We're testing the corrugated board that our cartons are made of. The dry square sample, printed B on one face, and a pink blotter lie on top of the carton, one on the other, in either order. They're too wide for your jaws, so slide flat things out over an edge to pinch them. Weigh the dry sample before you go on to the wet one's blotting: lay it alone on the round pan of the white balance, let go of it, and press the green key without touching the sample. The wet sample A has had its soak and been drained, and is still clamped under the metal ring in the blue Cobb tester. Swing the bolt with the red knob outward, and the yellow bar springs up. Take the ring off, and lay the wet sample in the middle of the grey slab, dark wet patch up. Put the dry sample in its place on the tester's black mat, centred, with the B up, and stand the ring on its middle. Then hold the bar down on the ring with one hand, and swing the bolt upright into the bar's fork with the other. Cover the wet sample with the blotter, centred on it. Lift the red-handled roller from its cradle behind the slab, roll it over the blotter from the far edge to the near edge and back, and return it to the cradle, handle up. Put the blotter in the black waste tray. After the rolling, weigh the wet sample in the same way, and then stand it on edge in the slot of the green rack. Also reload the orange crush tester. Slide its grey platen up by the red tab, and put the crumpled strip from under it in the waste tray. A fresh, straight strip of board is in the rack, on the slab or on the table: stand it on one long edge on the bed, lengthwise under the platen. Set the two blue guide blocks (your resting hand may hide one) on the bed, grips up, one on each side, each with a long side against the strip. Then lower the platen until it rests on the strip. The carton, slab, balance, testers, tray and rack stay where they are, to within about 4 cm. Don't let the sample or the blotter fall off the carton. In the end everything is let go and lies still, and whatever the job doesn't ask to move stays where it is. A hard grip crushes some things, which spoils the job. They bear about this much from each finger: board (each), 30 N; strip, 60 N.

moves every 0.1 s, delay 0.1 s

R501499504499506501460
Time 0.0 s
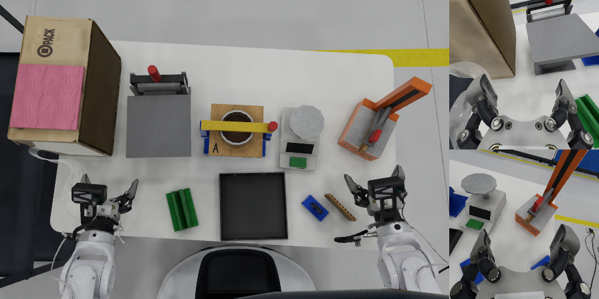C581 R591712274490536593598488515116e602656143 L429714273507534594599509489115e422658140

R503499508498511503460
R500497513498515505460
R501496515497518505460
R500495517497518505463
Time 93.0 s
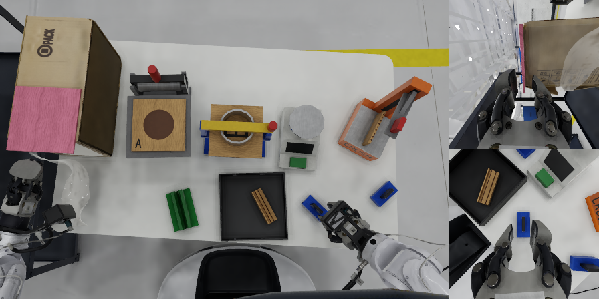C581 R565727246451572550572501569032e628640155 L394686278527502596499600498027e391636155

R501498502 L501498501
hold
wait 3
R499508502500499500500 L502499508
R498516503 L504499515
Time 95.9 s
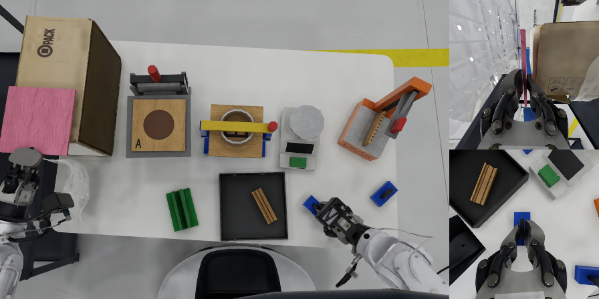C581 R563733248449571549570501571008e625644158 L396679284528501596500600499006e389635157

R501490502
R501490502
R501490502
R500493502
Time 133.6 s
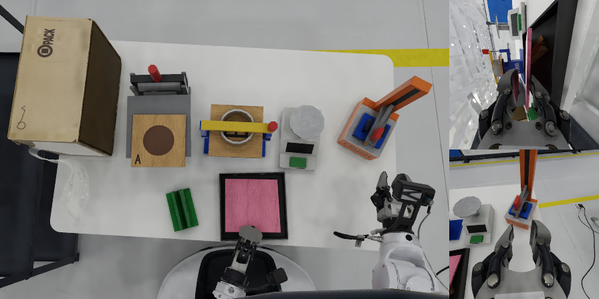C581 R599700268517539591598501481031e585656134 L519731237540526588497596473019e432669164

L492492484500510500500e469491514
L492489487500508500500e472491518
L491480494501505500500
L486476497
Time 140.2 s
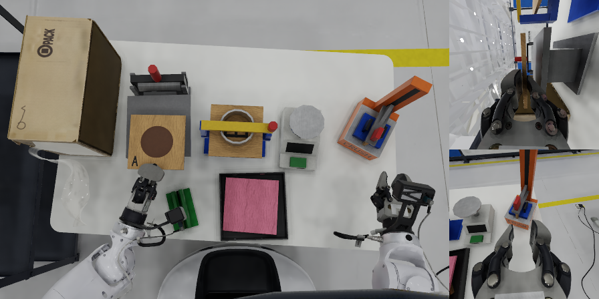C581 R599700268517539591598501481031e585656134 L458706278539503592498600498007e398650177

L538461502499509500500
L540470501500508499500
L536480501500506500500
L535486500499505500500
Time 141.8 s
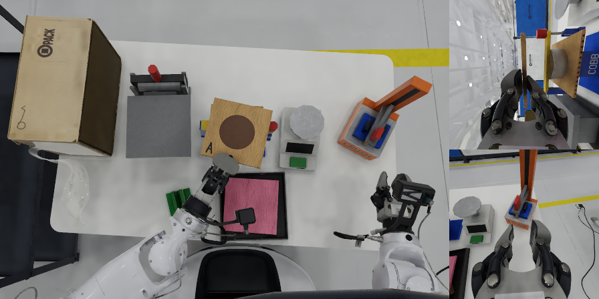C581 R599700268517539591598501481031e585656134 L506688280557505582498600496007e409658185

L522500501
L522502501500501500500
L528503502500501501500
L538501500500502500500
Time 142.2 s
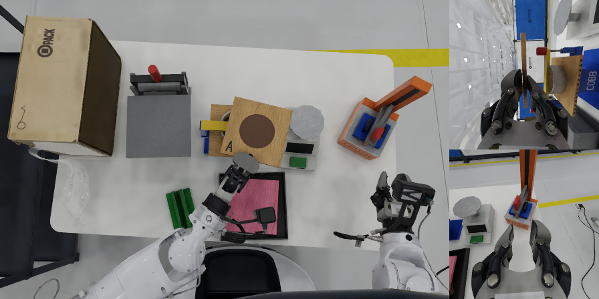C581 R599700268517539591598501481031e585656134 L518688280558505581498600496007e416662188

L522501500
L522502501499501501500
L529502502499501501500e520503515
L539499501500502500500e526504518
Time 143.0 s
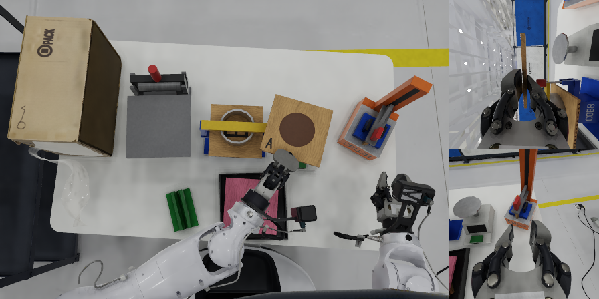C581 R599700268517539591598501481031e585656134 L540688281562505579497600495007e433667196

L531515506e529499516
L523526511500502501500e528497517
L518530512
L509533513
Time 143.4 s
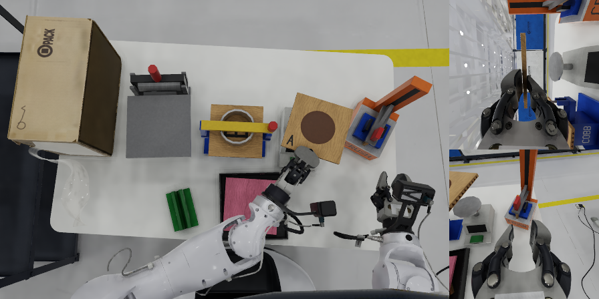C581 R599700268517539591598501481031e585656134 L552694284564505577498600495007e444667201

L501535514
L494536515
L495529512
L496523509
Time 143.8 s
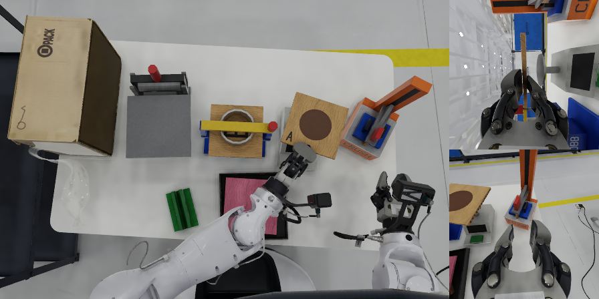C581 R599700268517539591598501481031e585656134 L553707289564505577498600495007e453666203

L496520507
L496519506
L497511504499500501517
L498504502499500501517
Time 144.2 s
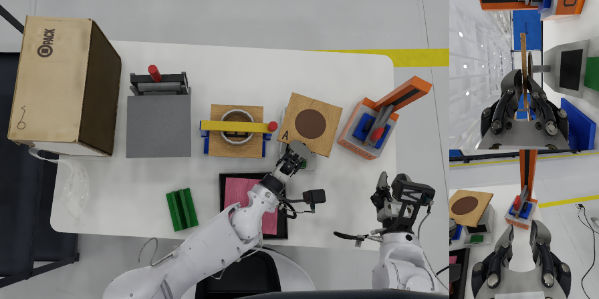C581 R599700268517539591598501481031e585656134 L552714291564506577497600495009e459665204

L499500502500499500512
L499501502
L499502501
L498501501
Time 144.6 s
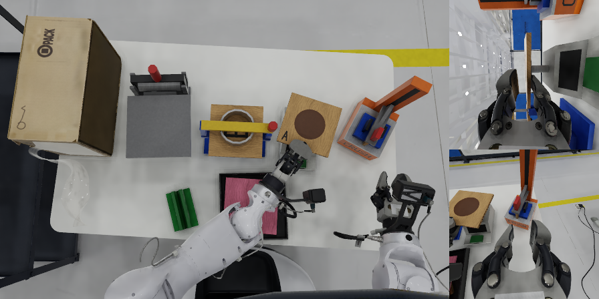C581 R599700268517539591598501481031e585656134 L552714291564506577497600495023e459665204

L498501501
L489501489
L480501477
L485503480
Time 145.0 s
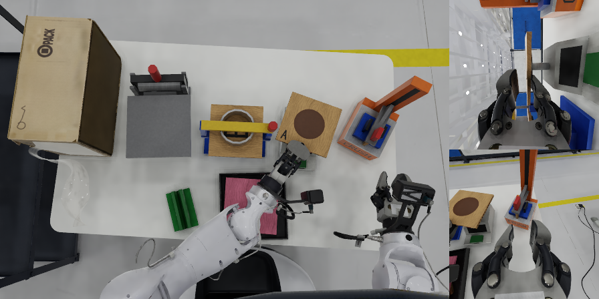C581 R599700268517539591598501481031e585656134 L549714289563506577497600495023e456666203

L494504486496501502500e481501498
L496505487493500505500e480500500
L499510489489499509476
L506511493486499510476
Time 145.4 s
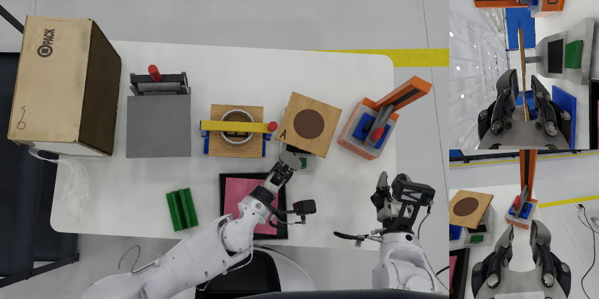C581 R599700268517539591598501481031e585656134 L545717284562516577491599487018e448667201

L510509496486499510487
L508510499486498511500
L509511498485498511500
L510509498485498510500
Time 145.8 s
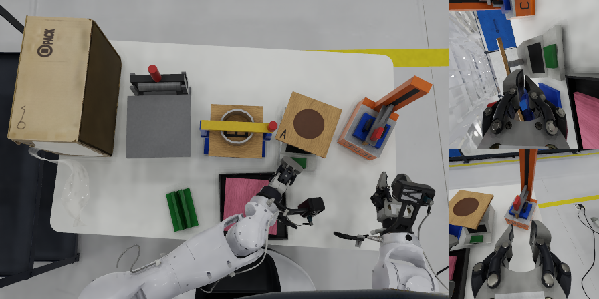C581 R599700268517539591598501481031e585656134 L548724282555542572475591466000e448667202

L509510499486498511500
L509510499486498511500
L508511498485498511500
L507512499485498511500
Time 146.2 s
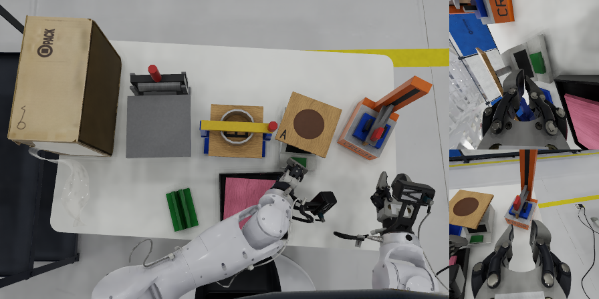C581 R599700268517539591598501481031e585656134 L551729280545565561463576446000e455665205

L506512500488498509500
L505512501491499507500
L502513502495499505500
L501511503
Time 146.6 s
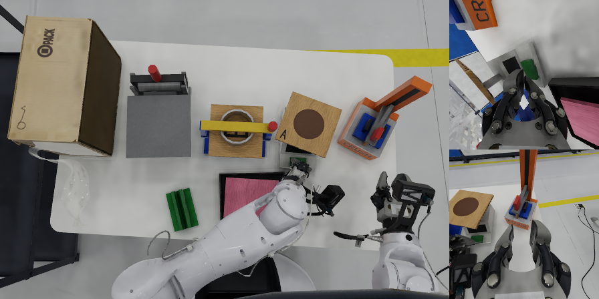C581 R599700268517539591598501481031e585656134 L553734280535579551456562435000e465662208

L500510502
L500506501
L501505501
L502506501
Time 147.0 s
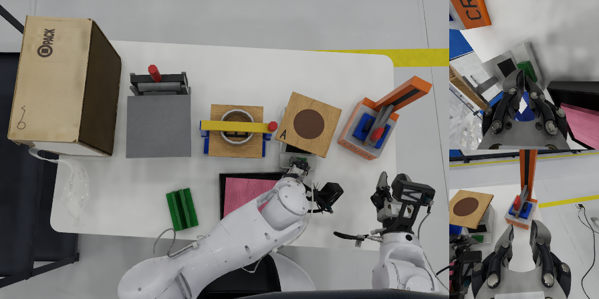C581 R599700268517539591598501481031e585656134 L553737281534580550456561434000e467661209

L501508501
L500508501
L500505500
L499503499
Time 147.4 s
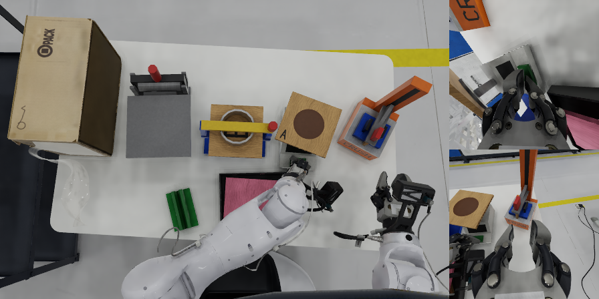C581 R599700268517539591598501481031e585656134 L554739282535579550456561434000e469660210

L498503499
L498503499
L498503498
L498504498
L498503499
L498503499
L498503499
L498503499
L498503499
L498503498
L498503498
L498490493
L498478487
L502475491505501494500
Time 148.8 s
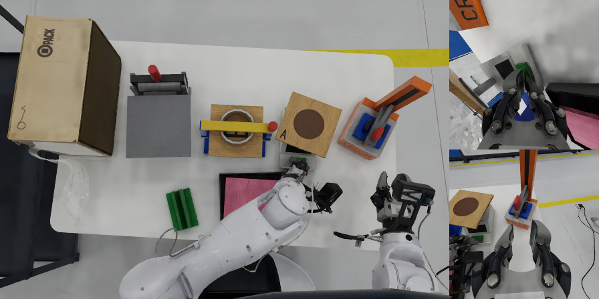C581 R599700268517539591598501481031e585656134 L552738281533580550455560434000e467661209

L504478497511502490500
L499489499514502489528
L500492499514502488528
L499494500514502489522
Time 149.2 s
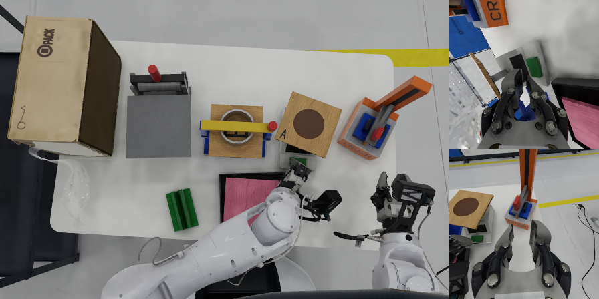C581 R599700268517539591598501481031e585656134 L553730280544566561463575445014e458665205

L499493501515502489505
L499493501515503489500
L497495501515502489500
L496493503515502489500
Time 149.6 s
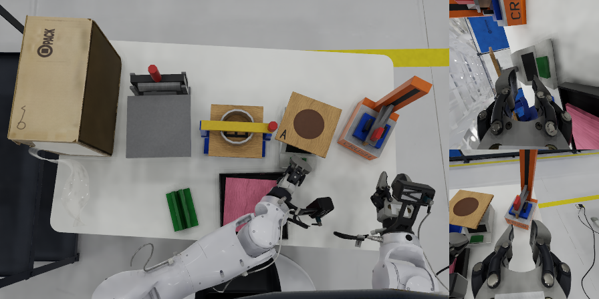C581 R599700268517539591598501481031e585656134 L552727281555543572475590465027e453667202

L496493503514502489500
L494489506514502489500
L494487506514502489500
L492481509513502490500
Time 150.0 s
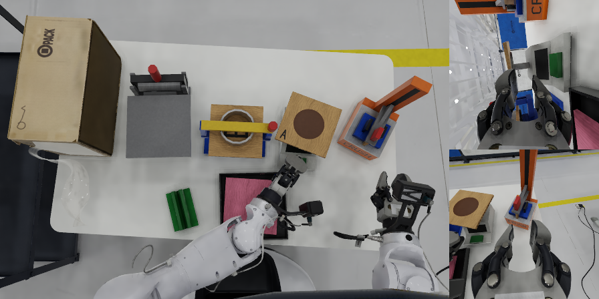C581 R599700268517539591598501481031e585656134 L550722283562517577490598486027e454667201

L491479511512501492500
L494485508507500495500
L499495503
L502496501
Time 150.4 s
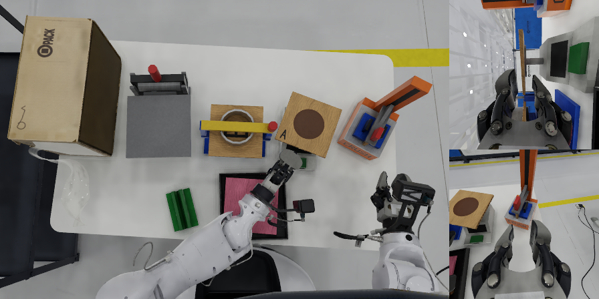C581 R599700268517539591598501481031e585656134 L546717285564502577498600499027e455667202

L502496501
L502496501
L502496501
L502497500
L501498500
hold
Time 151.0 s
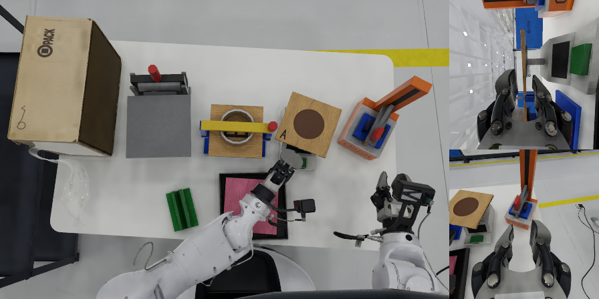C581 R599700268517539591598501481031e585656134 L547716286564502577499600499027e455666202

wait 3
L504500506501499500500
L508500512501497501500
L507500509
L505501507500497500500
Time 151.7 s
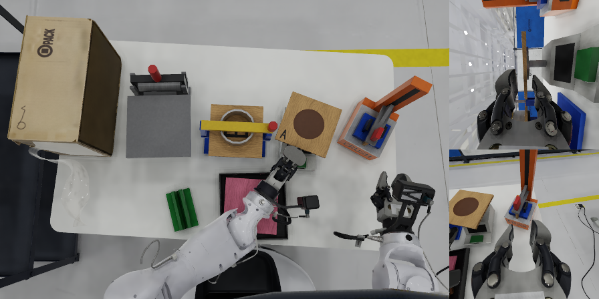C581 R599700268517539591598501481031e585656134 L549715288562501578499600500027e460666203

L504503508500497501500
L506501509500497501500
L503501506
L500502503500499500478
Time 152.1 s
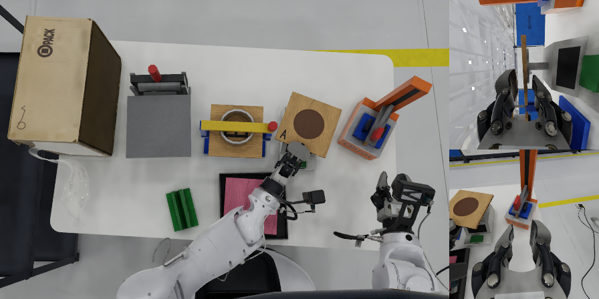C581 R599700268517539591598501481031e585656134 L551715291559501580498600500027e465664204

L499501501500499500478
L499501500500500500487
hold
hold
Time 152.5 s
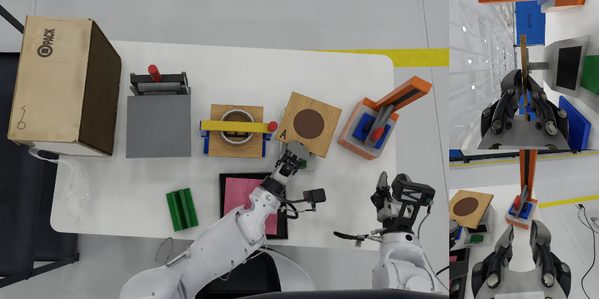C581 R599700268517539591598501481031e585656134 L551716291559501581498600500007e466664204

hold
L498495498
L496489495
L498490495
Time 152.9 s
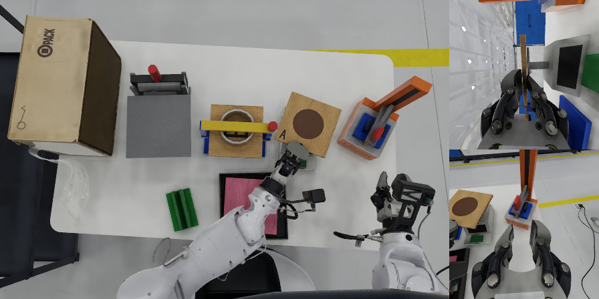C581 R599700268517539591598501481031e585656134 L550715291559501581498600500007e464664204

L501495497
L502499499
hold
hold
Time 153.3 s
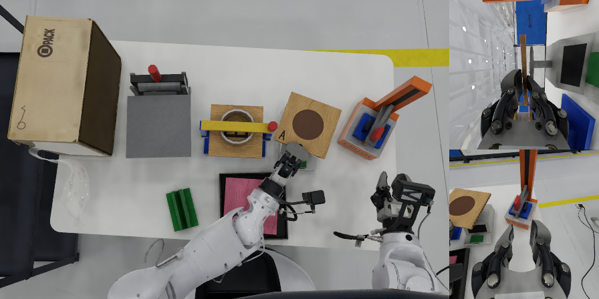C581 R599700268517539591598501481031e585656134 L550713290559501581498600500007e459665203

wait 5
L496494487495504502500
L492488475491509503500
L489481468490512502500
L491479467490512501500
L494482474493509501500
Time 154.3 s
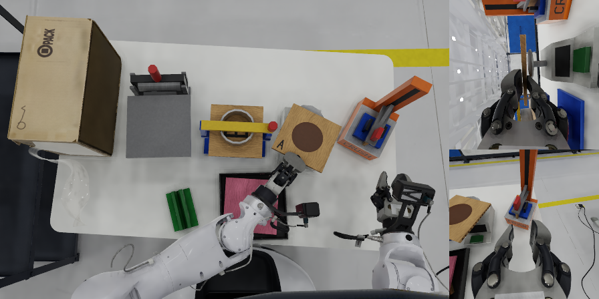C581 R599700268517539591598501481031e585656134 L547710281568514572493599488007e442666202

L492484474493509502500
L491483470491511503500
L491485477493509502500
L490484478492509503500
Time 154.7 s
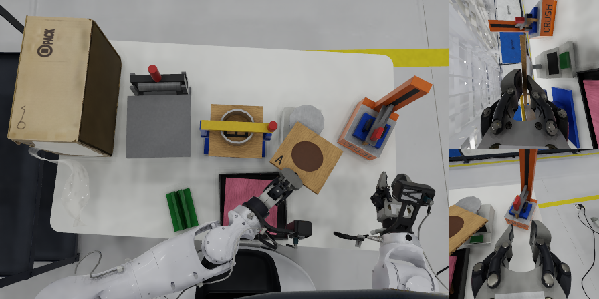C581 R599700268517539591598501481031e585656134 L544704270576524560487597478007e427663201

L485485473490511505500
L488486482493508503500
L485487484493507505500
L479488479491510508500
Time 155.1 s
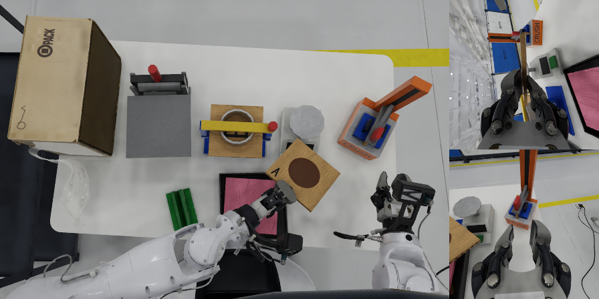C581 R599700268517539591598501481031e585656134 L540701260581536546477592468007e416657201

L472487480490511510500
L471489483491511511500
L469491488492510513500
L467493491492509514500
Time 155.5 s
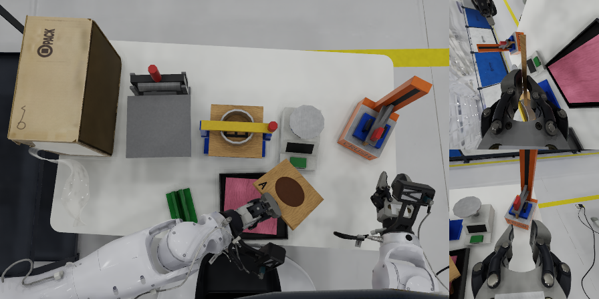C581 R599700268517539591598501481031e585656134 L529698251580555526458581459007e406649203

L465495495493509514500
L464497497494509515500
L463500501495507516500e489480509
L463500502495507515500
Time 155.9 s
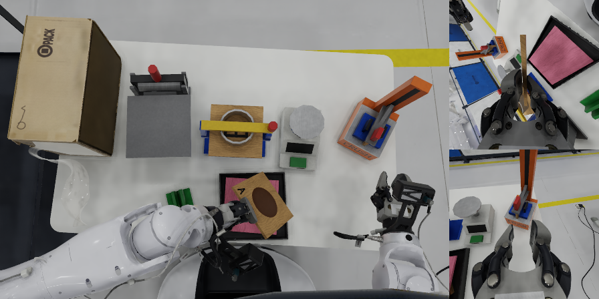C581 R599700268517539591598501481031e585656134 L515698248568573509436565458007e400640207

L477500502497504509500
L476501504497504510500
L468504500495506514500
L476502505498504510500e496476515
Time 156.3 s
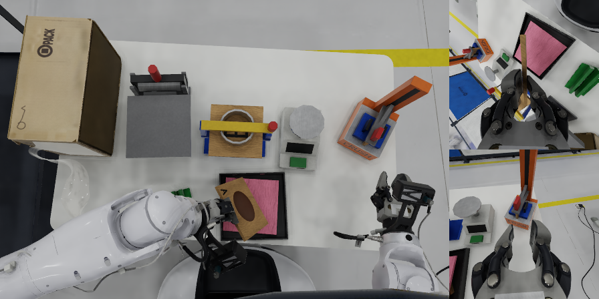C581 R599700268517539591598501481031e585656134 L504699247555584499423550460007e398634210

L475503504498504510500e498473516
L466505501496506515500
L474503503497504511500
L476502502497504510500
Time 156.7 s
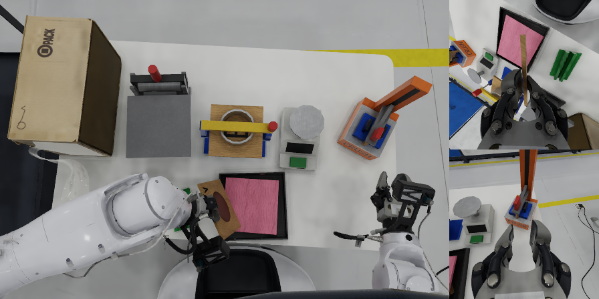C581 R599700268517539591598501481031e585656134 L492701248540591492413535464007e397623217

L470504500495506513500e507458523
L474503503497504511500e507464519
L477503502498504510500
L478503500497504510500
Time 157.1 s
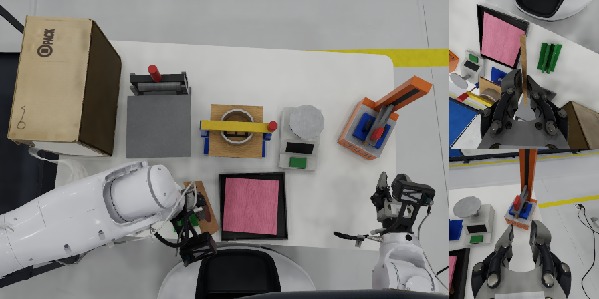C581 R599700268517539591598501481031e585656134 L483702248526595484407520468007e399611224

L479502502497503509500
L482502501498503507500
L490502501499502504500
L492501501499501504500e509482508
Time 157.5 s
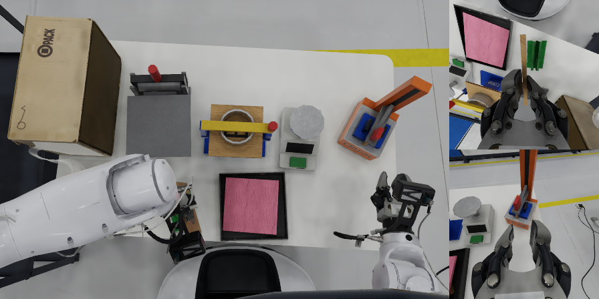C581 R599700268517539591598501481031e585656134 L476703248515597480404509472007e402604227

L491500500499501504500e511479509
L489500502499502505500
L490501501499501504500
L492501501499501503500
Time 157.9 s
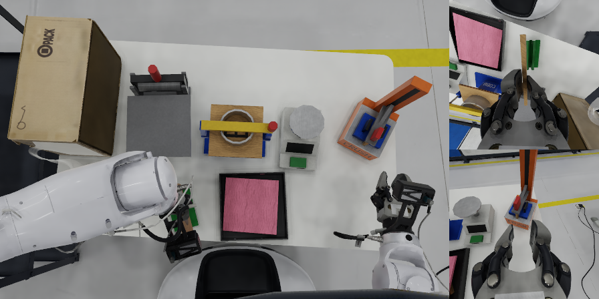C581 R599700268517539591598501481031e585656134 L472703248509597478403503474007e405598230

L492501500499501503500e512482507
L494500501499501503500e514479508
L494500502
L497500501
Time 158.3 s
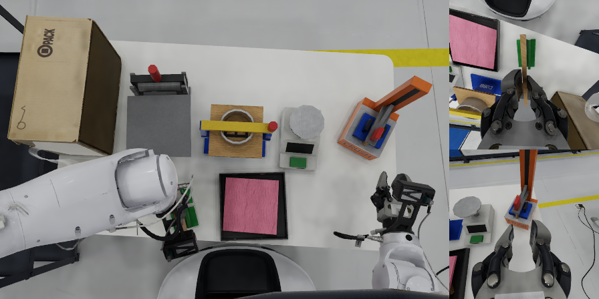C581 R599700268517539591598501481031e585656134 L470703248505597477403499476007e409594232

hold
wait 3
L501507500
L501515500499500499500
L500519499
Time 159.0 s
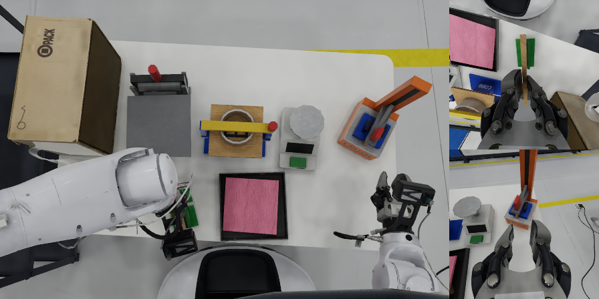C581 R599700268517539591598501481031e585656134 L470705248505597477403499476007e410594233

L498519500e513498508
L499518500e516495509
L497517501
L498510500501500500529
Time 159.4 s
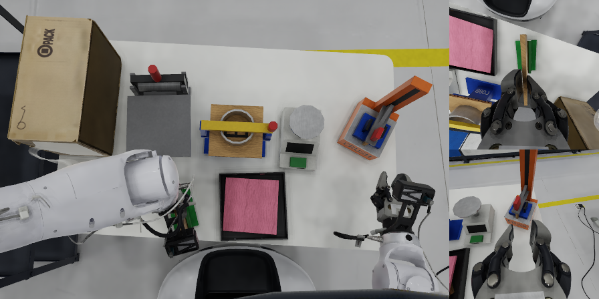C581 R599700268517539591598501481031e585656134 L470712248506597476403500476007e414595235

L499504499500500500529
L499501500500500500520
hold
hold
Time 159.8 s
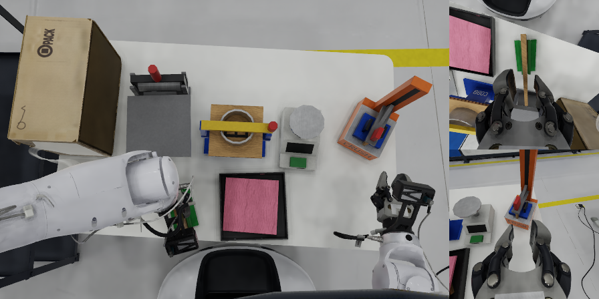C581 R599700268517539591598501481031e585656134 L470714248506597476403500476035e414595236

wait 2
L500488501
L500475502
L501469503e502470497
L501470502e505468497
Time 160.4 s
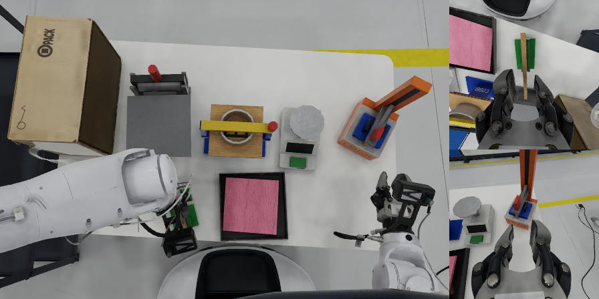C581 R599700268517539591598501481031e585656134 L470708249506597476403500476035e413592235

L499482501
L500494500
hold
hold
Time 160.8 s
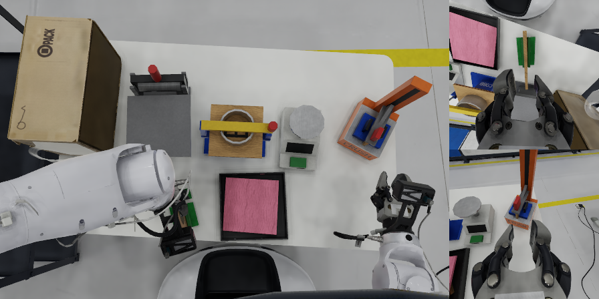C581 R599700268517539591598501481031e585656134 L470702249506597477403500476035e414585234

hold
hold
hold
hold
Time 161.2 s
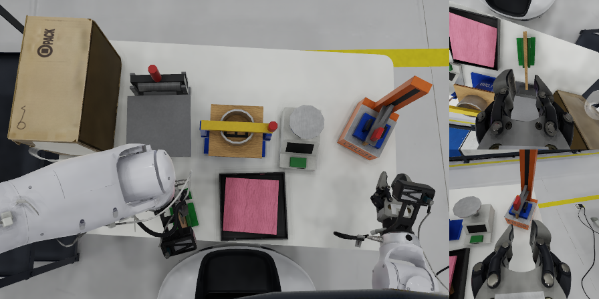C581 R599700268517539591598501481031e585656134 L470702249506597476403500476035e415585234

hold
hold
hold
hold
